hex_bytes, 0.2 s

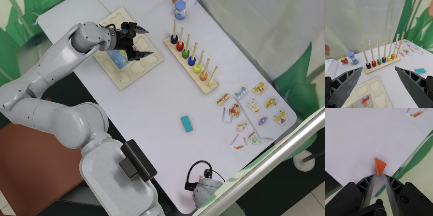R 152 1727 151, 4 98 17, 98 0 -18, 19. L -53 1565 657, 80 57 18, 22 1 -98, 78. Camera 1780, 0 97 26, 100 0 0

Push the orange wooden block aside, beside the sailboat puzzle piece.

7A97F888C7D98178F7C4A800800800800800800000
